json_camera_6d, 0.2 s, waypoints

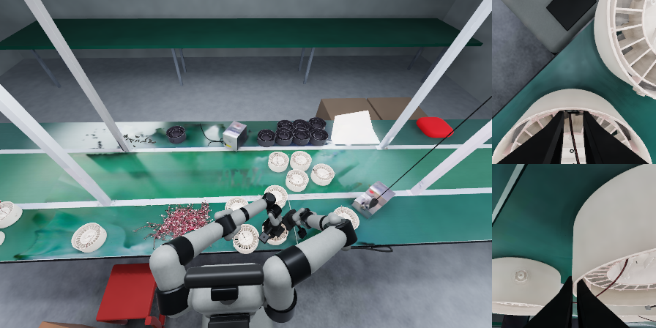R 209 315 1172, -34 26 90, -71 55 -43, 3. L 125 386 1120, -18 75 63, -76 -52 39, 17. Camera 1174, 1 -63 -78
{"right": {"position": [0.209, 0.315, 1.172], "rotation": [0.610, 0.793, 0.002, -0.715, 0.551, -0.431], "gripper": 0.003}, "left": {"position": [0.125, 0.386, 1.120], "rotation": [-0.623, 0.407, -0.669, -0.760, -0.516, 0.395], "gripper": 0.017}}

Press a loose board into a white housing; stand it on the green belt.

{"right": {"position": [0.210, 0.312, 1.173], "rotation": [0.608, 0.794, 0.008, -0.716, 0.552, -0.428], "gripper": 0.000}, "left": {"position": [0.125, 0.384, 1.116], "rotation": [-0.616, 0.408, -0.674, -0.768, -0.503, 0.397], "gripper": 0.000}}
